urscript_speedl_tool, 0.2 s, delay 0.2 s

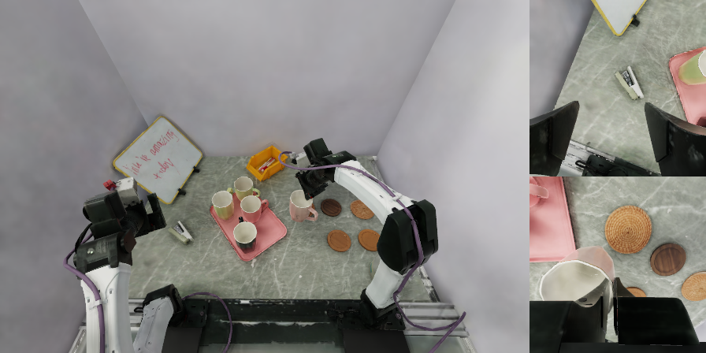R 152 654 482, -24 90 37, 83 -1 56, 6. L -374 572 333, -27 58 77, 94 0 34, 87. Camera 816, -1 75 66, 100 1 0

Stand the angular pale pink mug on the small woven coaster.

speedl(in_tool([-0.025, 0.094, -0.018, -0.10, 0.01, 0.17]), a=5) # right
rq_move(255) # right
speedl(in_tool([0.000, 0.000, 0.000, 0.00, 0.00, 0.00]), a=5) # left
rq_move(0) # left
